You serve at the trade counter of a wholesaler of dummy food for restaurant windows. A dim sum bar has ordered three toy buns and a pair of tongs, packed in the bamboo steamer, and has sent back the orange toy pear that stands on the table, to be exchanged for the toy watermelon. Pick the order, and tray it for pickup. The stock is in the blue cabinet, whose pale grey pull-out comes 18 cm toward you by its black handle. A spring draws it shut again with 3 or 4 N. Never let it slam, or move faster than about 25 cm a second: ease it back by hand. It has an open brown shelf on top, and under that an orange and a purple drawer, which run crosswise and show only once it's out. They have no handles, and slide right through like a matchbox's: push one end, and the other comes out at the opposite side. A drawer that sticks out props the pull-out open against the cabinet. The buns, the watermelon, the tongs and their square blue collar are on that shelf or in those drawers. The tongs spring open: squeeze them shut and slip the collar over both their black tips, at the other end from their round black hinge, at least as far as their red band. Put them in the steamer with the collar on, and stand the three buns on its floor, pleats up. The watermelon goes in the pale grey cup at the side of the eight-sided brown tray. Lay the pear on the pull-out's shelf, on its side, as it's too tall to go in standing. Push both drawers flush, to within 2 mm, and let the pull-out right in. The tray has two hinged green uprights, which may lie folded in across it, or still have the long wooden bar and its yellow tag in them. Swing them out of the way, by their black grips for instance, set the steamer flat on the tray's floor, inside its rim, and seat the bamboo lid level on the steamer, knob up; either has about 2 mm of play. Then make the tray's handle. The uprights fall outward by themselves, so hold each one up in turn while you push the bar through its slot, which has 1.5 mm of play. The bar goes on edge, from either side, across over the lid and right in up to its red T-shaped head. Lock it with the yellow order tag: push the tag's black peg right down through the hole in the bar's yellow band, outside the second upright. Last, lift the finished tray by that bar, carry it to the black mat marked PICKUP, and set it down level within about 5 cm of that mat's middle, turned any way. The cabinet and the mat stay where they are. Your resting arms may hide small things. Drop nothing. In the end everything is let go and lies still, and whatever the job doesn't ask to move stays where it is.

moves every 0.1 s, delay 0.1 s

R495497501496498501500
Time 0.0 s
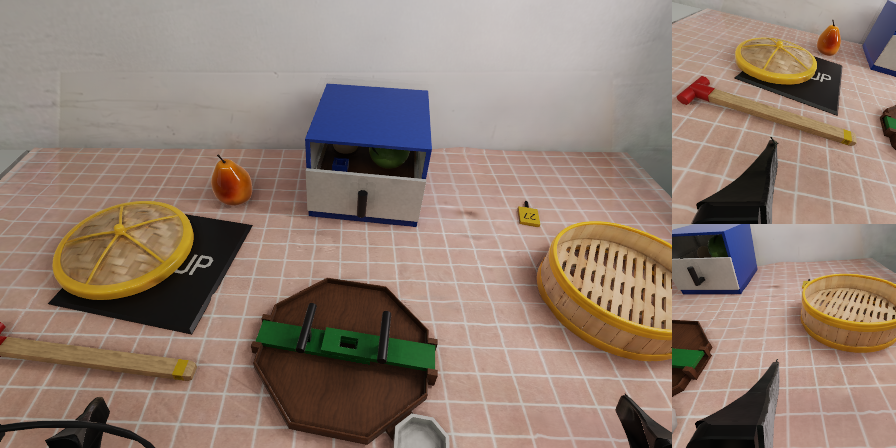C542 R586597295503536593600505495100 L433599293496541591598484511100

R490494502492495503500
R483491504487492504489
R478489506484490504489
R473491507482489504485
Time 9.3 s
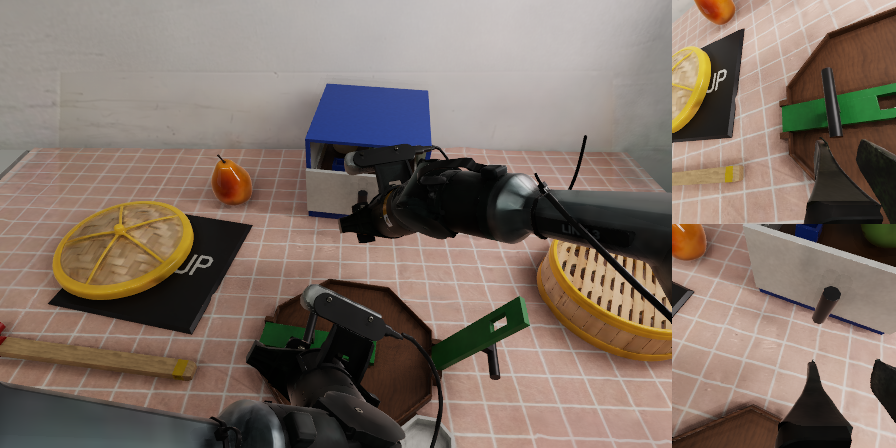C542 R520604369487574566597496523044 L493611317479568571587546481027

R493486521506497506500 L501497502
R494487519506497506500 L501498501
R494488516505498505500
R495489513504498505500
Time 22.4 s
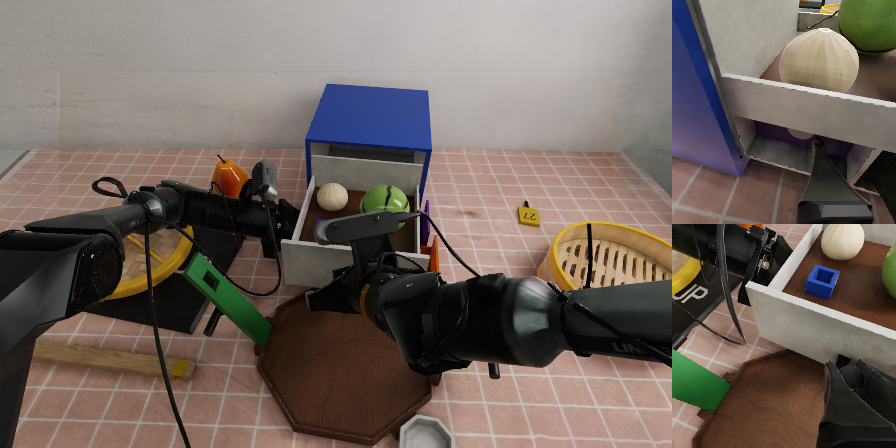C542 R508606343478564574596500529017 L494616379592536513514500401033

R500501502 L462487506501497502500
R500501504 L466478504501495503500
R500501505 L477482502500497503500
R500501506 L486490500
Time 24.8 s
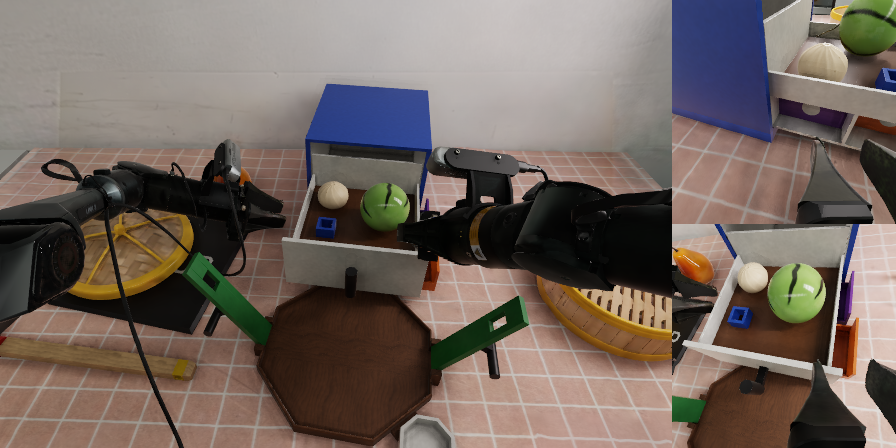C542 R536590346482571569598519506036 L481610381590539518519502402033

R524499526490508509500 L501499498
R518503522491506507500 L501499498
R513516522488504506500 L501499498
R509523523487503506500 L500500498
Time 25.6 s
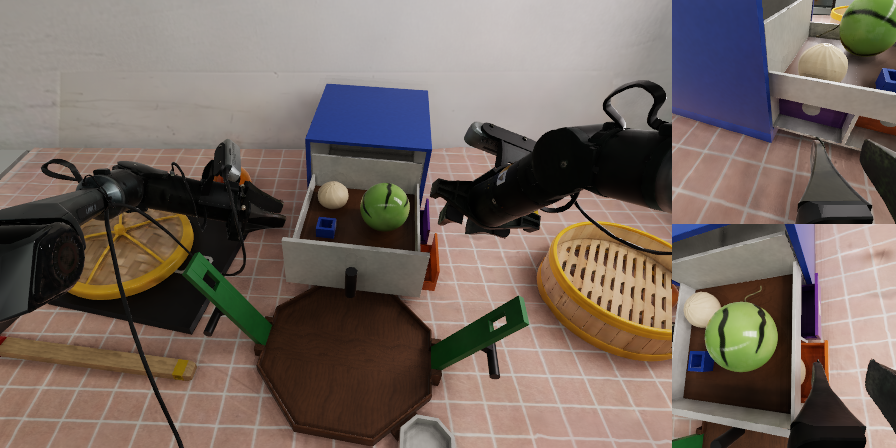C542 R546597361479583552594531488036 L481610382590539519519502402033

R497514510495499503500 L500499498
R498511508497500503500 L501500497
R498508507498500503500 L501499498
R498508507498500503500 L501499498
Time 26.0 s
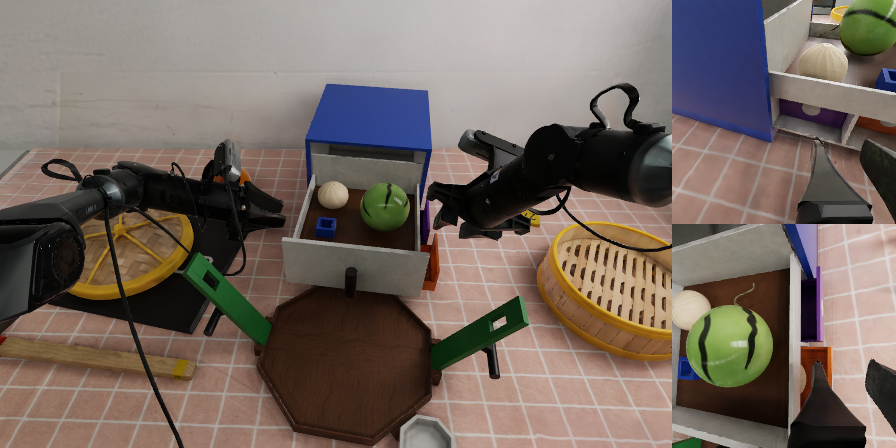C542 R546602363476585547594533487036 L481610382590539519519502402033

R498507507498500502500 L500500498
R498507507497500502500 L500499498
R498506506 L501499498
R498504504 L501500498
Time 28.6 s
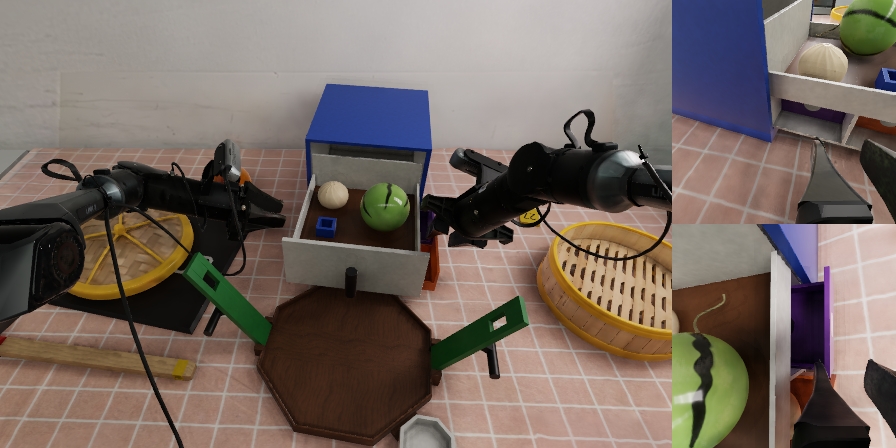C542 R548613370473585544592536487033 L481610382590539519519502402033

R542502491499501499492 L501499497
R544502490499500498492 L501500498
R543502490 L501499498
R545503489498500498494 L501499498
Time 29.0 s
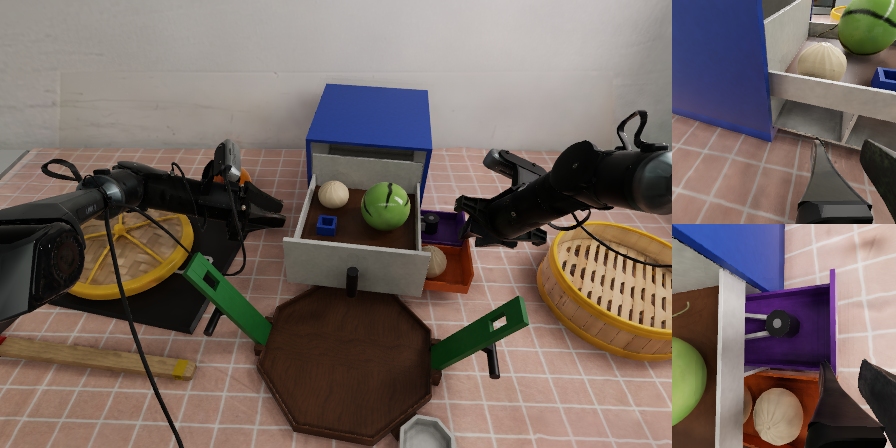C542 R559612369473585545592536488024 L481610382590539519519502402033

R546503488498500499494 L500499498
R537503488 L500499498
R530504489 L501500498
R524504489 L501499498
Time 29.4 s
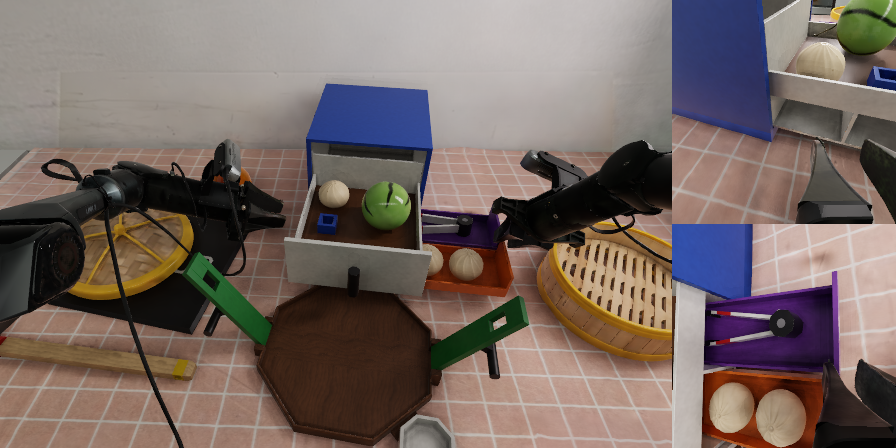C542 R572612368473585546592536487019 L481610382590539519519502402033

R517504490 L501499498
R511504490 L501499498
R506504491 L501499498
R504504492 L501500498
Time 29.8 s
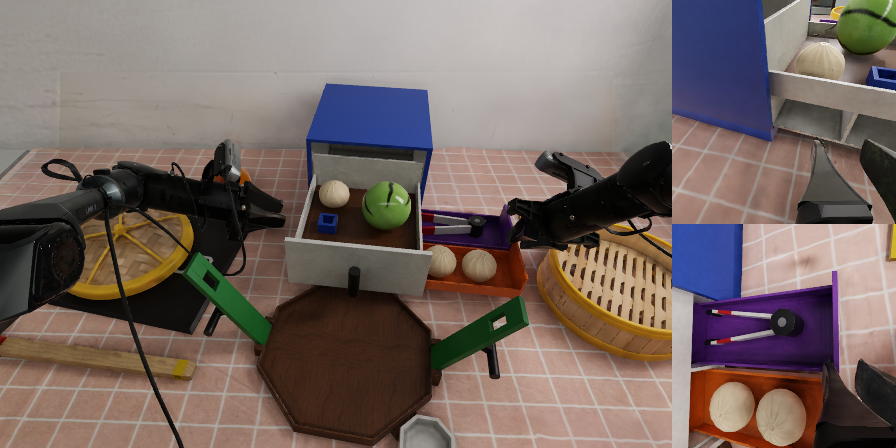C542 R576612367473585546592536488019 L481610382590539519519502402033

R506488484 L500500498
R508473477 L500499498
R506456476498500500531 L501499498
R503446478498500499531 L501499498
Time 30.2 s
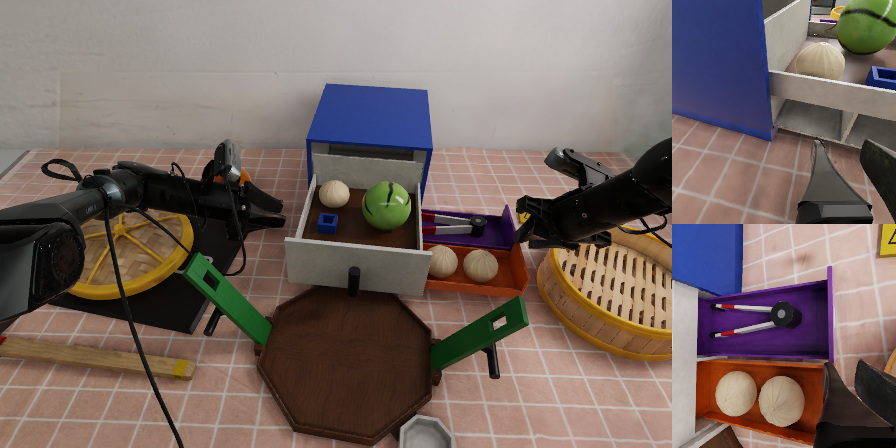C542 R578607364473585545592536487025 L481610382590539519519502402033

R499461486499500500518 L501499498
R498478492 L501499498
R498492496 L500499498
R498497497 L500499498
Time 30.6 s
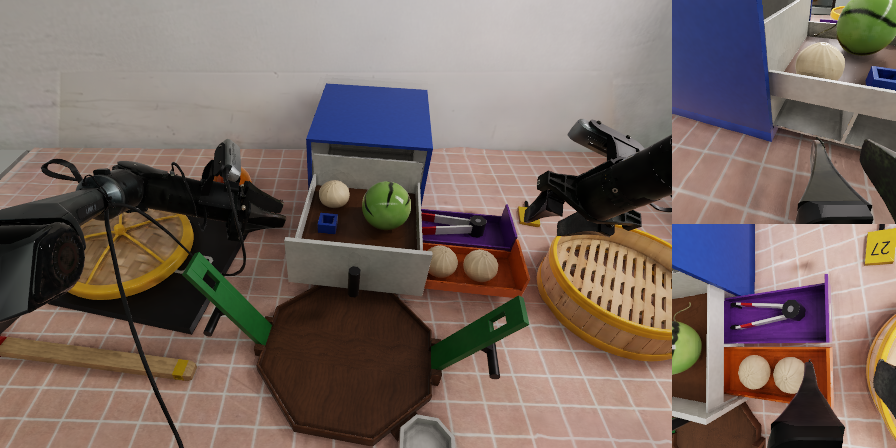C542 R579596360473585545592536486049 L481610382590539519519502402033

R498497498 L501499498
R499497498 L501499498
R499497498 L501499498
R498497499 L501499498
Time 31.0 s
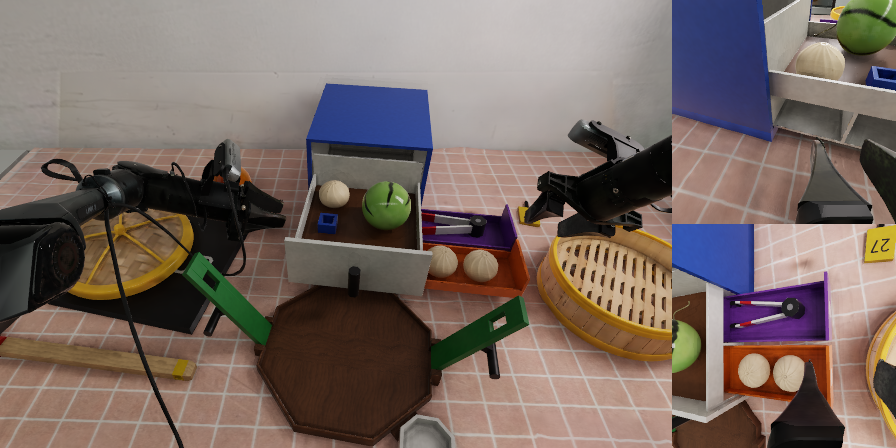C542 R579596360473586544592536486049 L481610382590539519519502402033

R499498500 L501499498
L500500498
L500499498
L501499498
L501500497
R495502499500495497500 L506486496500501501511
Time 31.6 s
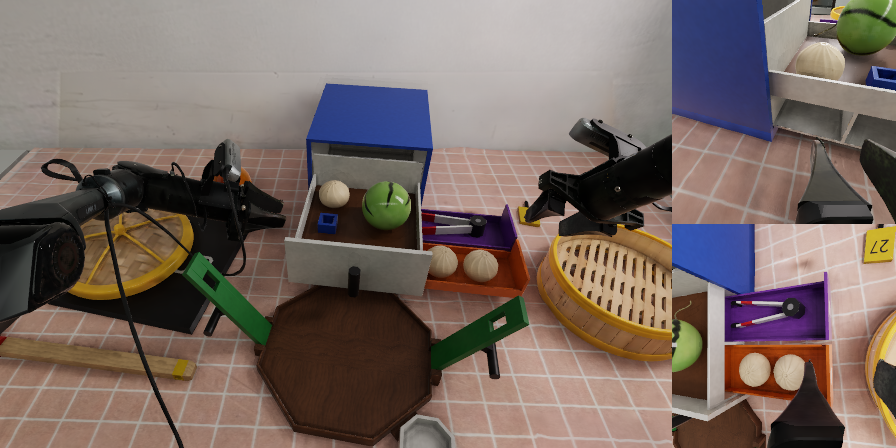C542 R579595360473586544592536486049 L481610382590539519519502402033

R491504498501490494500 L511472495500501504511
R489505498501488493500 L511466495500500504505
R488507498500487492509 L517460494501499505515
R488508498500486492509 L521458494502498506514
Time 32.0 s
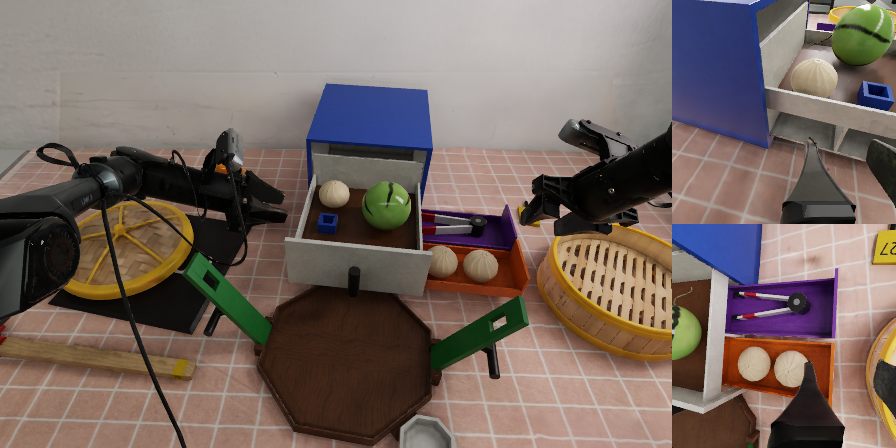C542 R576596359474587543595531495051 L483604380589542517519501402047

R488509498500486492500 L520461496501497507507
R488512497499485492505 L522464498501494508519
R487513497499484492500 L523465501501491509519
R488513497499485492500 L522467505502489509509
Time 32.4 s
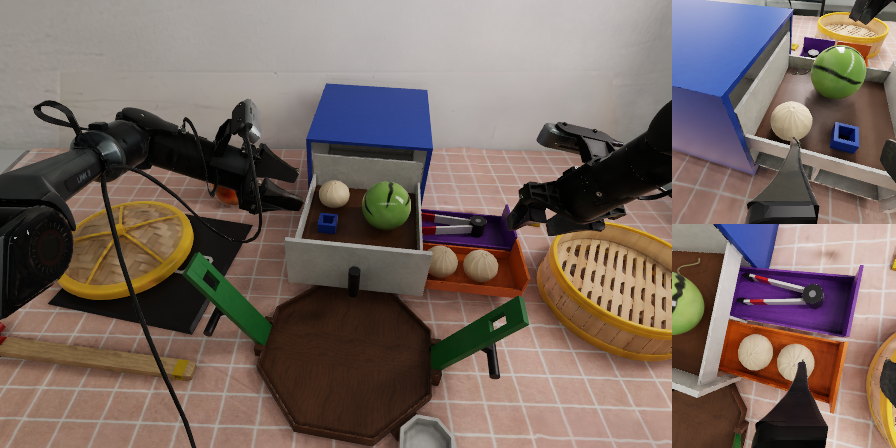C542 R573597358475588540597523510060 L490591375587548514516500401071

R488513497499485491500 L526468509503485509524
R487513497499485491500 L528470514503482508524
R488512498499485492500 L527472520505479508512
R488513497499484491500 L530478526505475507500
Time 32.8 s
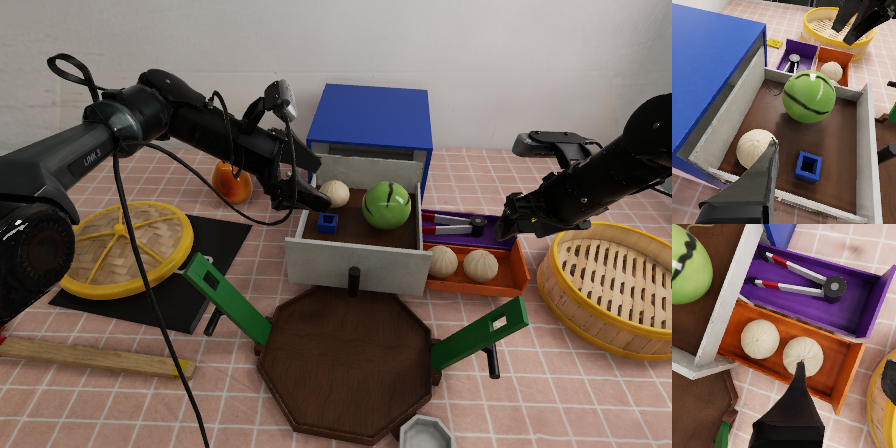C542 R568599357477590537596514525062 L501584367581558508515494401099

R488513497499484491500 L530484531506472506500
R488512497499485492500 L529486535508472504500
R490511498498488493500 L523490538510474502500
R492511498498490495500 L517492541512477499500
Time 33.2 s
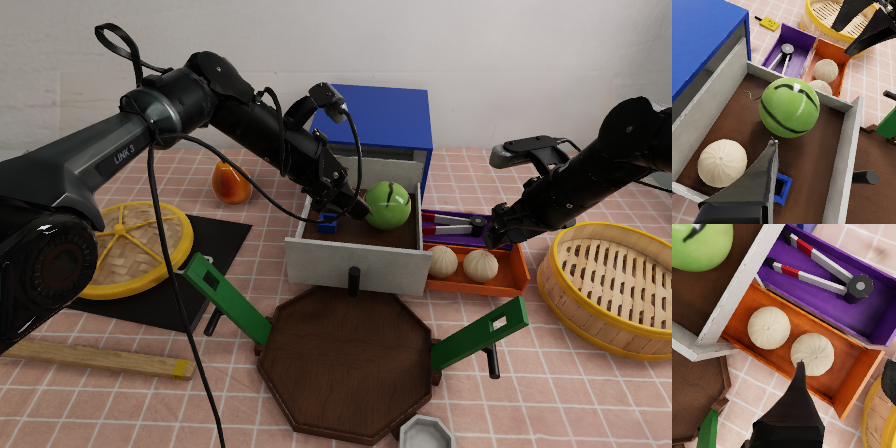C542 R565601357479592533591506541062 L511584362572569508524486404099

R494510498498492496500 L512491542513479498500
R495509498499493496500 L510491543514480497500
R496508499499494497500 L510491542514481496500
R496508499499495497500 L510492542515482496500
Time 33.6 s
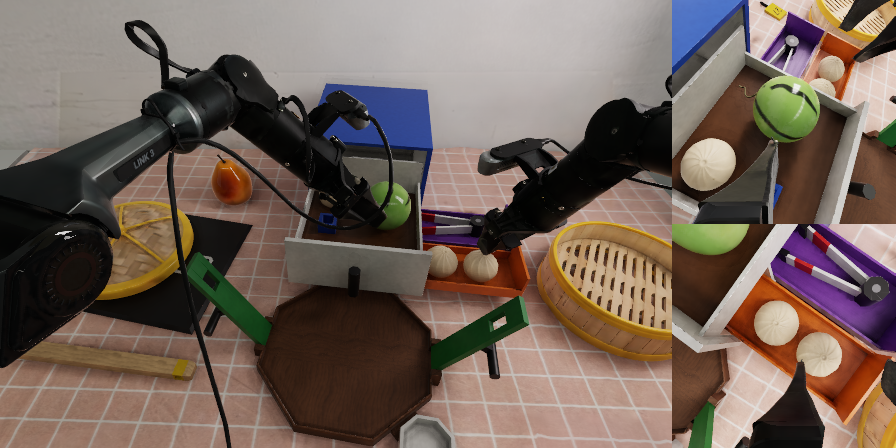C542 R563602356480593531588503548062 L514587361568573510531484406099

R497508499499495498500 L509493542514482496500
R497508499498495498500 L509494542514483496500
R497508499498495497500 L509494542514483496500
R497508499498497498500 L508492542515484495500
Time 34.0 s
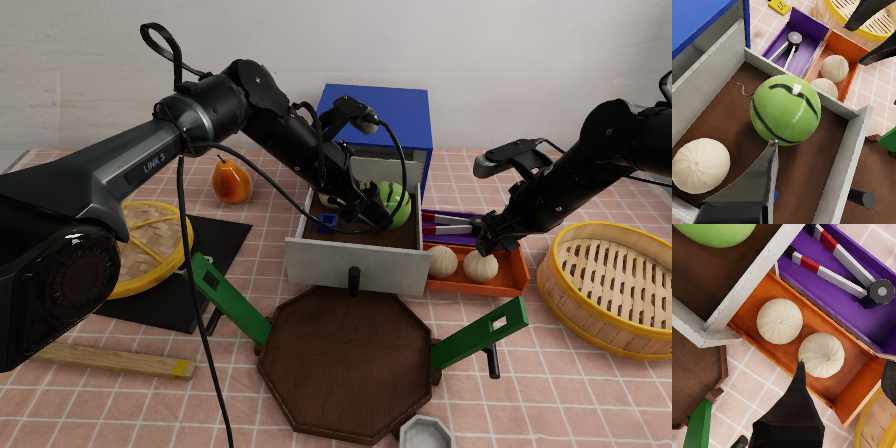C542 R562602356480593531585501552062 L516589361566575511535483408099

R498508499 L507488543516485495500
R499507499 L505486543517485494500
R499507499 L504486543517485494500
R499507499 L504485543517486494500
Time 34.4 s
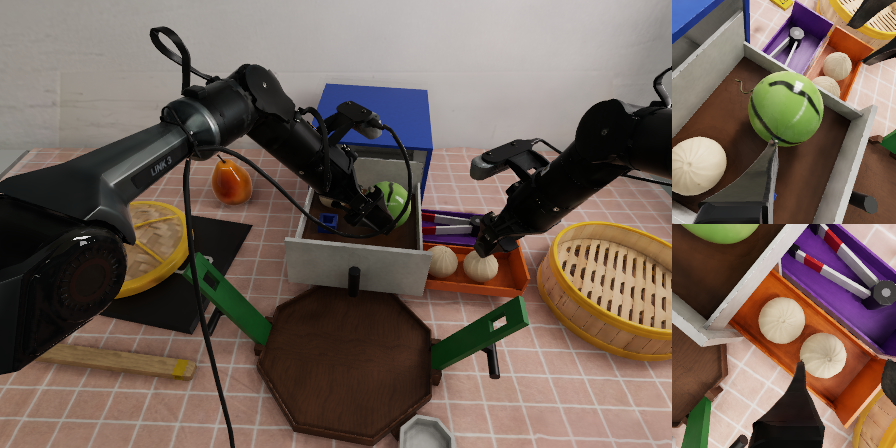C542 R562602356481593530585500553062 L517590361565576511536482408099

R499506499 L505484542517486494500
R499504499 L504484540516487494500
R500502500 L503485538515488495500
L502487534514489495500
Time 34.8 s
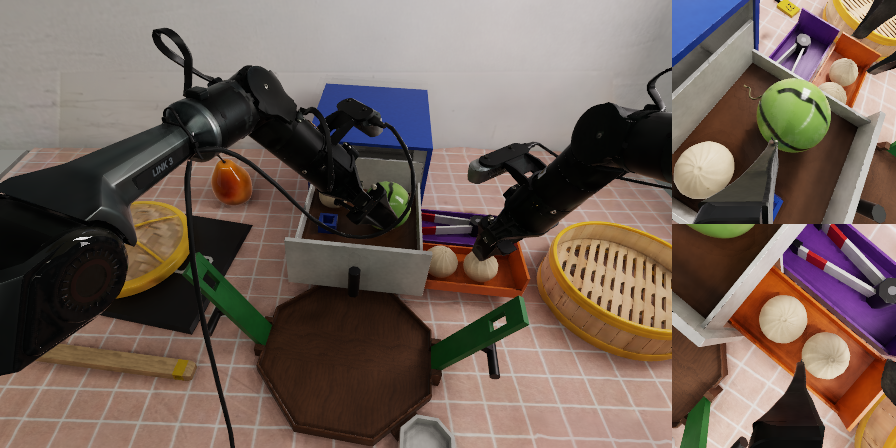C542 R561604356481594529584501554062 L517590363565574515538485409099

L501488531512490496500
L501489527511491496500
L501491522508492497500
L500493518507494498500
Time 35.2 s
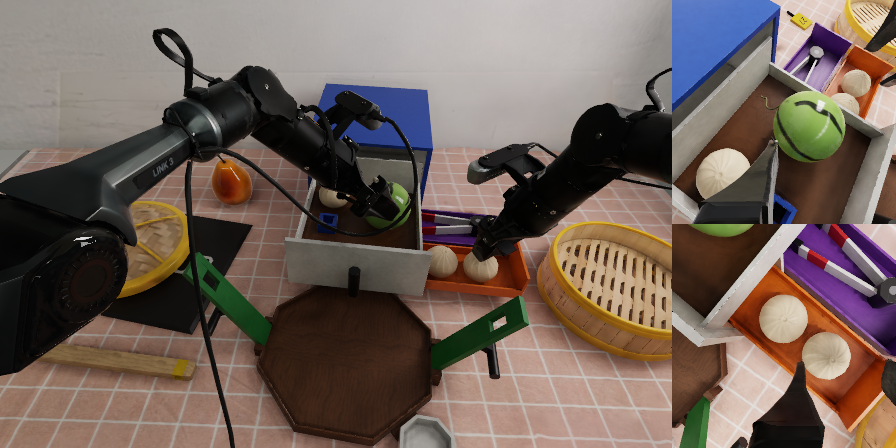C542 R561604356481594529584501554062 L518588367566572523543490410099

L500494513505496498500
L500496509504497499500
L500497505
L500499503
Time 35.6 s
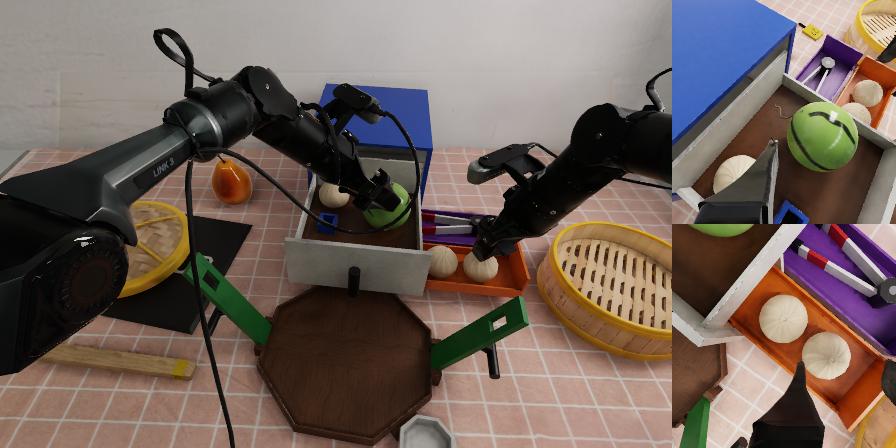C542 R561604356481594529584501554062 L518587371566570529546493412099

L500500500
hold
hold
R499508501 L505510502
R498516503 L511521504
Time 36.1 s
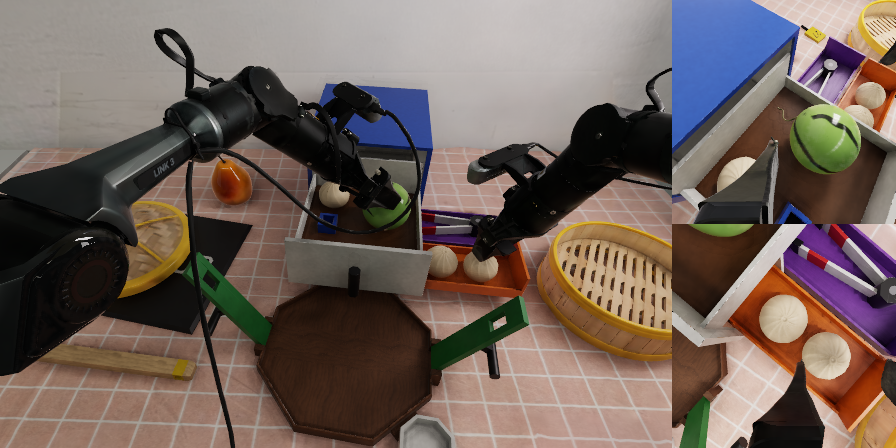C542 R561604356481594529584501554062 L518587371566569530547494412099

R498523504 L515530506
R498526503 L517535506
R498522503 L514529505
R497517502500500500500 L511520503
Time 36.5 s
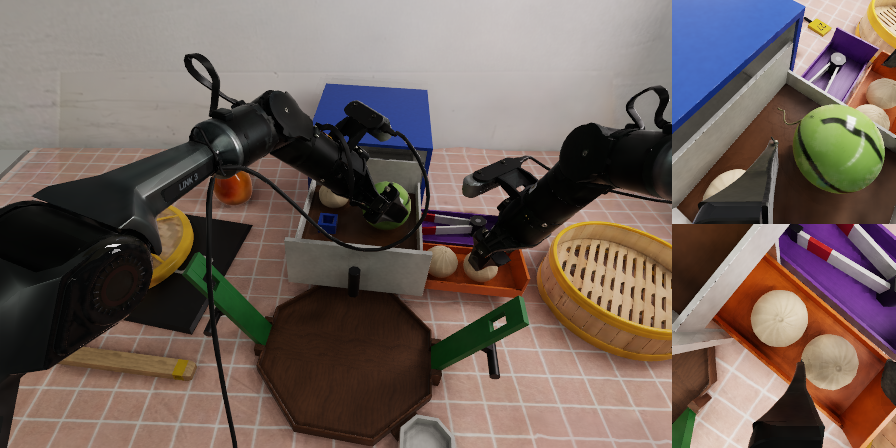C542 R562611357482594528584500554062 L522595373565570530547495412099

R496511502 L507511502
R496508501 L505505502
R497505500501500501495 L504502501499500499495
R498503500501500501495 L503501501499500499495
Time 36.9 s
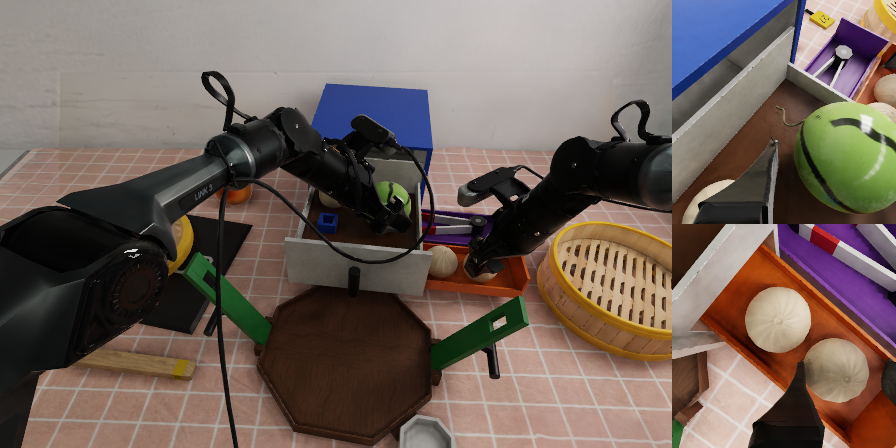C542 R561615357483594528584499555061 L524600373564571530547495412098

R498502500500500501490 L503500500499500499490
R498501500500501501490 L502500500499500499490
R498500500500501501490 L502500500499500499490
R499501500500501501490 L502500499499500499490
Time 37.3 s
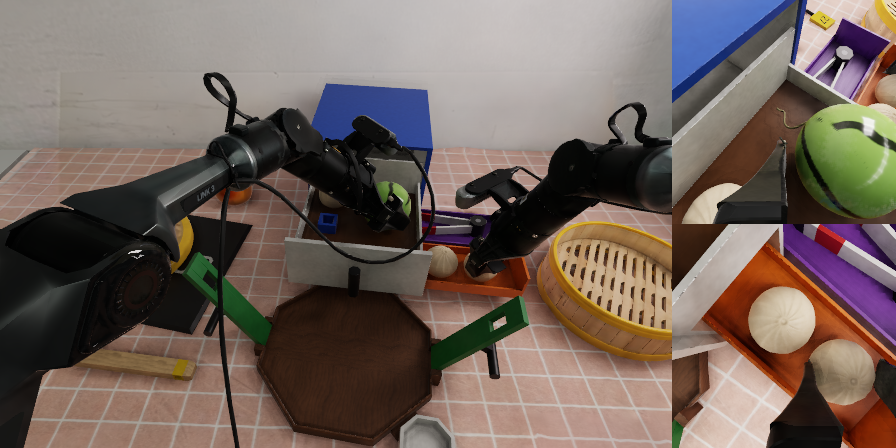C542 R561615357482594528583499555048 L524600374564570530547495412085

R500500500500501501490 L501500499499500499490
R500500500500501501490 L501500499499500499490
R500500500500501500490 L501500499499500499490
R500500500500501500490 L500500499500501500490
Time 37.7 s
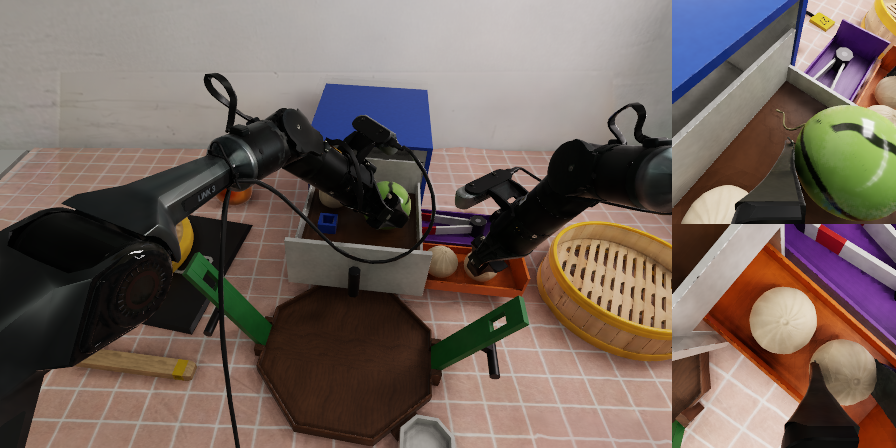C542 R561615357482594528583500555040 L525600374565570530547494412075

R500500500500501500495 L500500499500501500495
R500500500500500500495 L500500499500500500495
R500486500500500500495 L499488498500500500495
R500472500500500500505 L499475496500500500505
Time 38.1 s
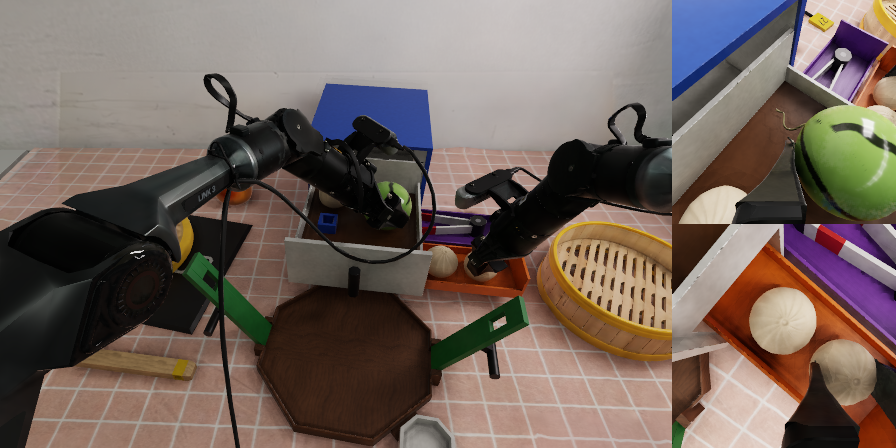C542 R561615357482594528584500555040 L525600374565570529547494412074

R500455499 L499462489
R501441499 L498453483
R502453500 L498462486
R502472499 L498476492
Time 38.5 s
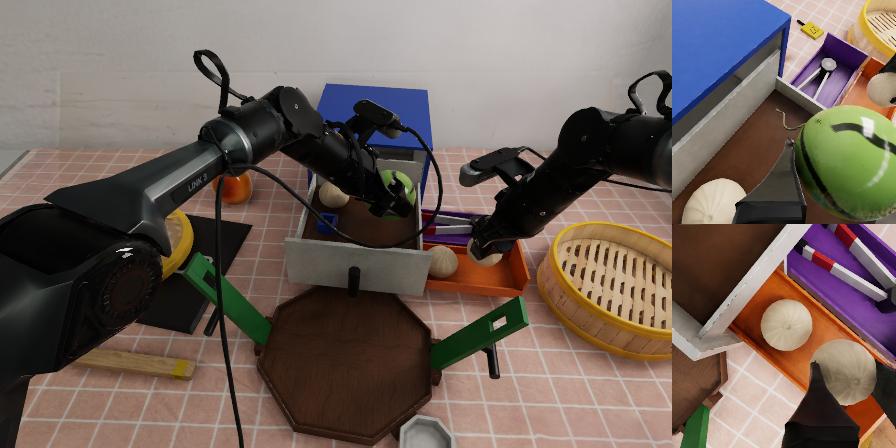C542 R560604357481594527584502554040 L525591370566570528546492412074

R503487499 L498490498
R503492499 L497497500
R502492500 L497498500
R502491500 L497497501
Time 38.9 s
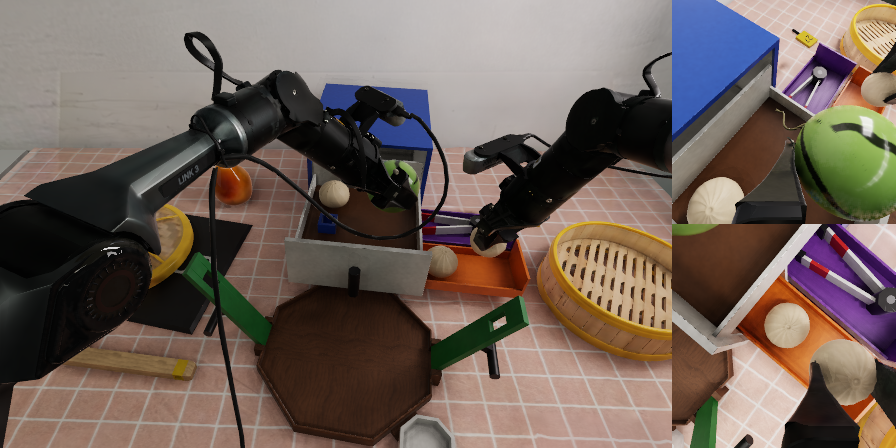C542 R560601357481594527584502554040 L525587369566570528546492412074

R502492500 L498497501
R501494500 L499497500
R501496501 L499497500
R500498500 L500498500
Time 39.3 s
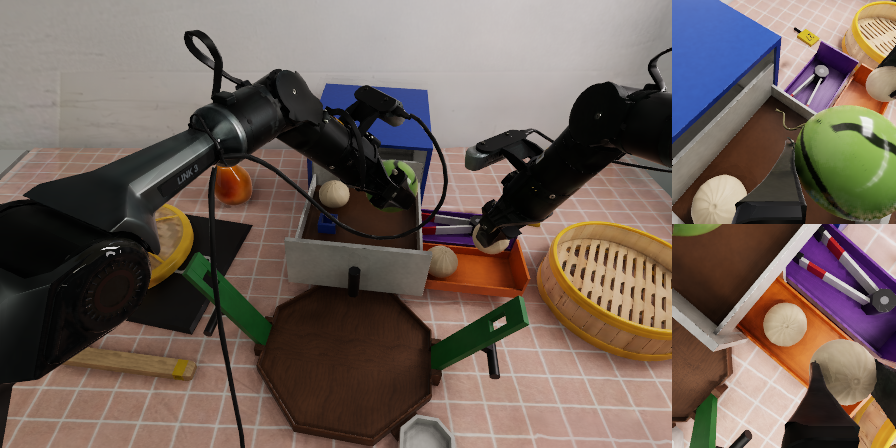C542 R560599357482594528584500555040 L525587369565570529546493412074

R500500500
hold
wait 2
R514501502500503500500 L496500486499502501500
R527502503499507500500 L492499471498504501500
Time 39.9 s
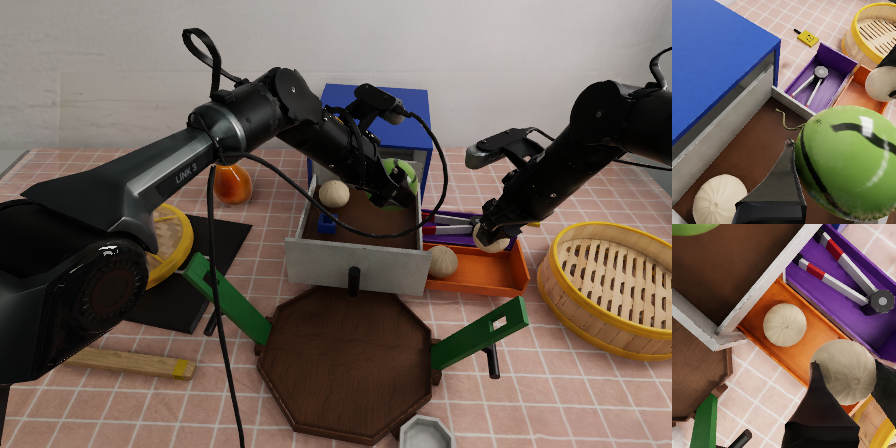C542 R560599357482594528584500554040 L524587369565570529546493412074

R538502505499510500500 L489497461497505501500
R529502503499508500500 L494494472499504499500
R529503502499507500500 L496494472500504498500
R531504502499508500500 L497497468500505498500
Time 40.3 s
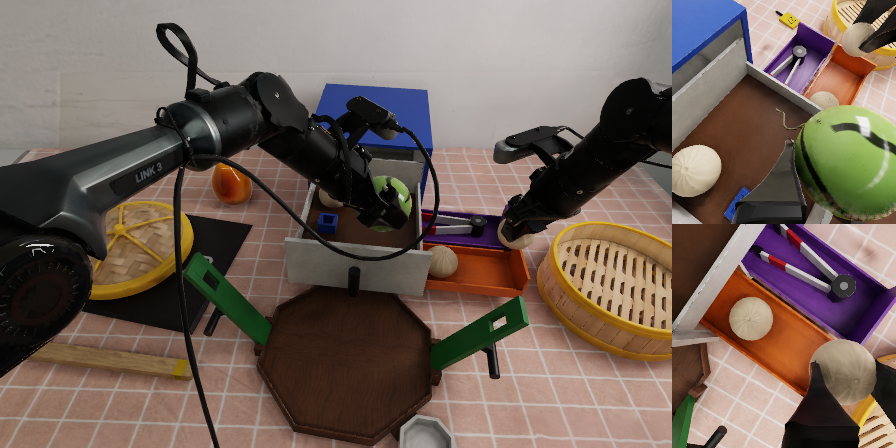C542 R571599359485594530589500546040 L520586358564573523543491410074

R538505503498510500500 L496500461499507499500
R529505502498508500500 L498499471500506498500
R529505502499508500500 L500500470501506498500
R531506503499508500500 L500502467501506498500
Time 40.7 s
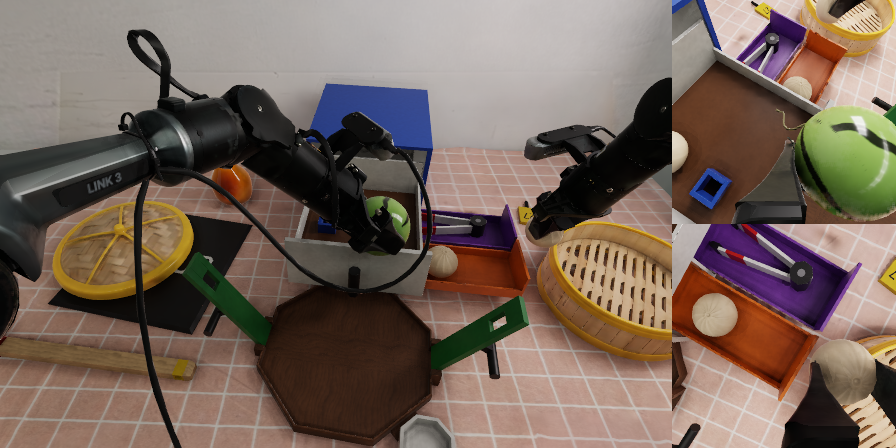C542 R581599360488594531593500538040 L519586346566573518537490408074

R538506505499510500500 L500504460500507498500
R529506505499507500500 L501502471500506498500
R530507505499507500500 L502503471501507497500
R532507504499508501500 L503505468501507497500
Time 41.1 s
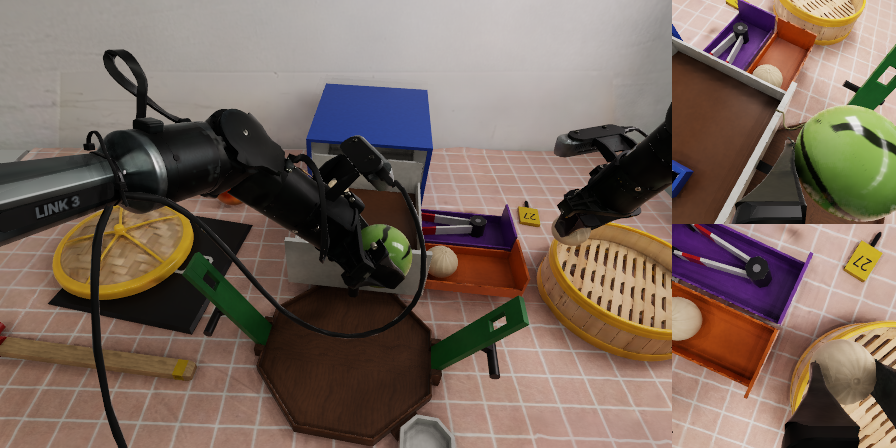C542 R592599361491594532596499529040 L518588334568573513530489405074

R538507505499509501500 L504508460501509497500
R529507503499507501500 L504506471501507498500
R528507504500507501500 L506507471502507498500
R530507504500508501500 L508510469502508498500
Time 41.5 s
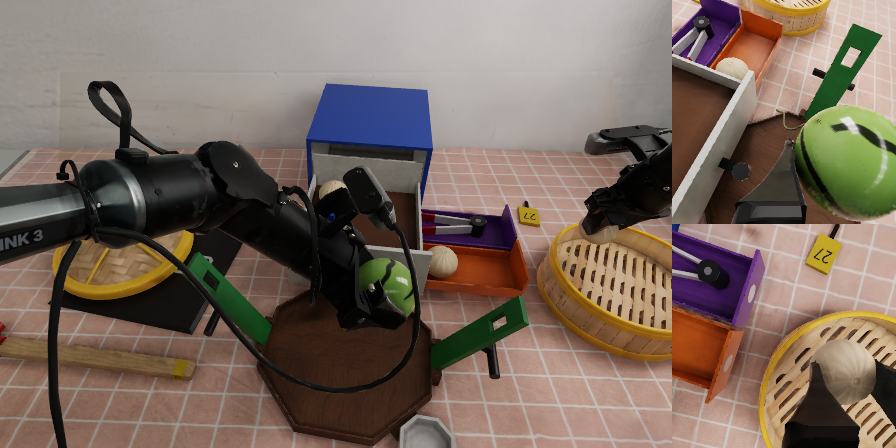C542 R603600362494594533598499520040 L518590323569572507521489403074

R537506506500509501500 L510513463502510497500
R528506505500507501500 L508509473501508498500
R520511504500505501500 L510511474501508498500
R513518503500503501500 L512514472501509498500
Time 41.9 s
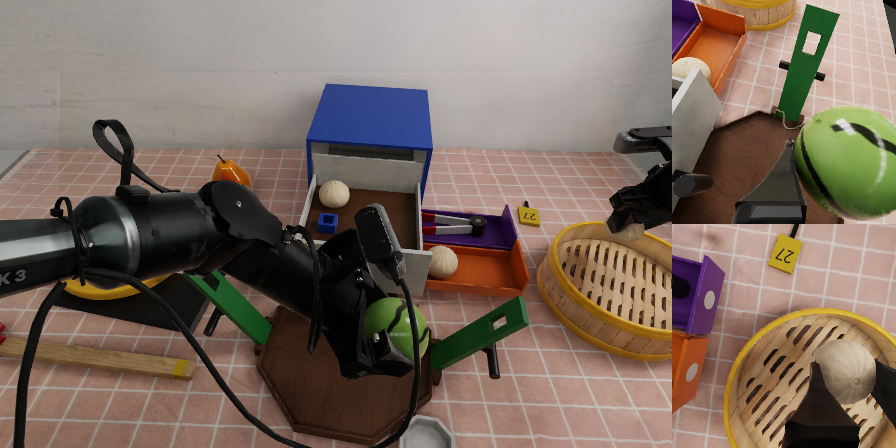C542 R613600363497594534599499512040 L520594312571571501511490401074

R513522504500503501500 L515518466501512498500
R510519504 L512514475501509498500
R505524502 L515516479501509499500
R501529501 L519522479501509499500
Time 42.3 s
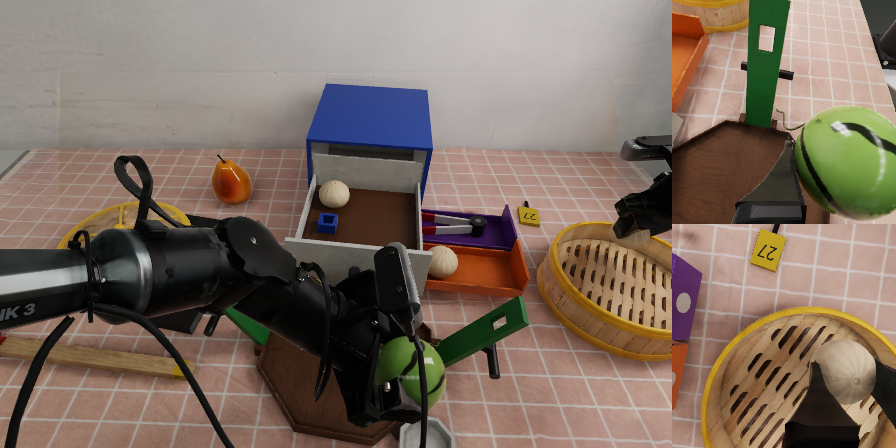C542 R617604364499594534600498508040 L524598302571570494499492400074

R499534501 L523529475500511500500
R499528501 L517525482499508500500
R499522501 L512530490499505500500
R499518501 L509537497
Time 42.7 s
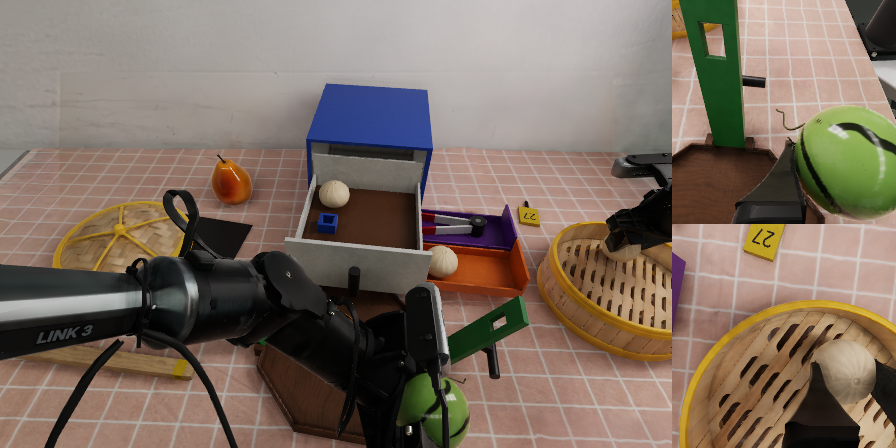C542 R617611364498594534600499508040 L530605296571570488489494401074

R499514501 L506532499
R499512501500500501519 L503524499499501501500
R499510500500500501519 L502515500
R499508500500500501510 L502511500
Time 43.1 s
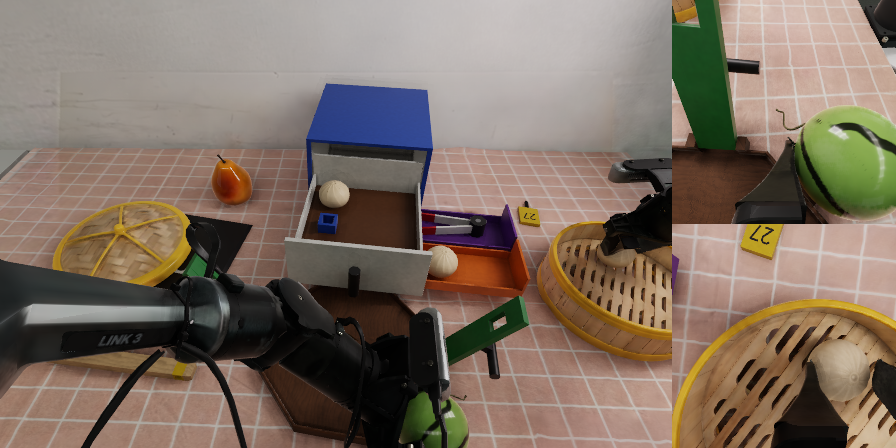C542 R618613364499594535600498508052 L531613295570570487487495401074

R498509499 L502509500
R498509499 L501507499498500500521
R499508499 L501506499498500500521
R499506499 L501505499498500500512
